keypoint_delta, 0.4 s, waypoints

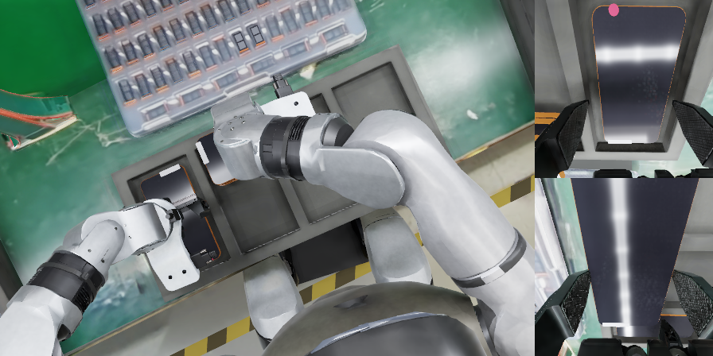R -58 671 81, 0 100 1, 40 1 -92, 74. L -176 696 -39, 3 100 1, -92 3 -39, 81. Camera 741, -6 100 4, 100 6 0

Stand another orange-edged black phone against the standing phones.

R501513501517501460483500535 L499518501493499501502500504
